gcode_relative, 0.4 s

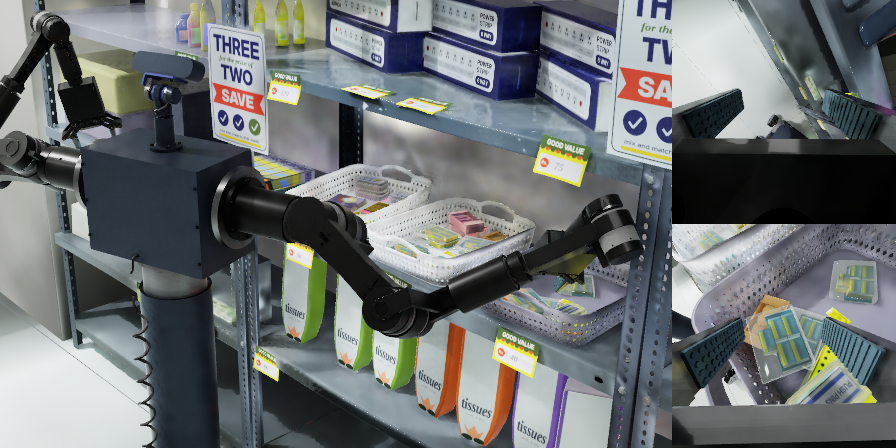R 281 -724 68, 50 47 -73, 57 -81 -13, 79. L 349 497 125, 29 1 -96, 63 -76 19, 84. Base. Camera -1361 -1262 869, 79 48 -37, 52 -86 0

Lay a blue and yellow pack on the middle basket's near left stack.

T1 G91 G1 X-3.9 Y5.1 Z-3.1 A0.0 B1.1 C1.3 S81.6
